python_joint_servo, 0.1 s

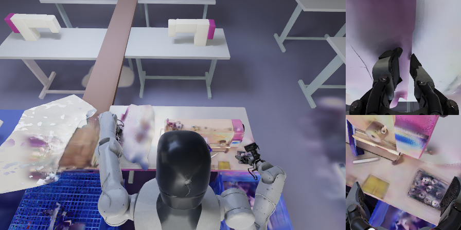R joints -104 -63 137 -114 -32 -45 64, 358 -447 163, 76 31 -57, 38 -92 1, 121. L joints 4 -69 70 -15 113 17 58, 551 438 29, 7 0 -100, 0 100 0, 11. Camera -92 26 1271, 55 -1 -83, 0 -100 1
right.servo_j([-1.819, -1.103, 2.383, -1.983, -0.565, -0.785, 1.113])
right.gripper.move(0.121)
left.servo_j([0.063, -1.210, 1.228, -0.258, 1.976, 0.294, 1.018])
left.gripper.move(0.011)

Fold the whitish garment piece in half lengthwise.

left.servo_j([0.050, -1.206, 1.246, -0.288, 1.969, 0.291, 1.003])
left.gripper.move(0.000)
